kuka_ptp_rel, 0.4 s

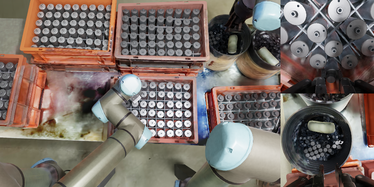R joints 76 -59 56 -88 -87 -99, 728 -334 283, 2 5 -100, -100 7 -2, 24. L joints 47 -80 116 -129 -70 -86, 515 135 99, 24 24 -94, -70 71 0, 23. Camera 268 11 1013, 22 3 -97, 2 -100 -2

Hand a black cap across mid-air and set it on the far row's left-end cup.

R: PTP_REL {A1 -0.94, A2 7.18, A3 -1.51, A4 -6.33, A5 -1.90, A6 2.38}
R: GRIP(23.4)
L: PTP_REL {A1 -1.02, A2 -2.73, A3 -1.19, A4 3.95, A5 0.35, A6 -1.06}
L: GRIP(32.0)
